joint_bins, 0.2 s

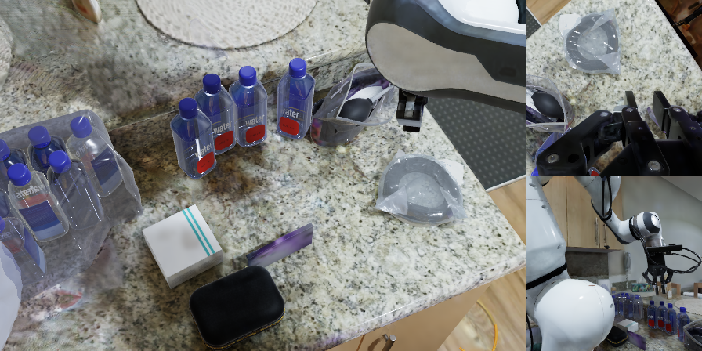R joints 9 -24 -1 -138 -9 109 -37, 400 21 316, -6 -16 -99, -76 65 -6, 22. Camera 37 410 929, 49 -23 -84, -43 -90 0

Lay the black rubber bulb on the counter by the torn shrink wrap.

128 132 125 126 122 140 115 63
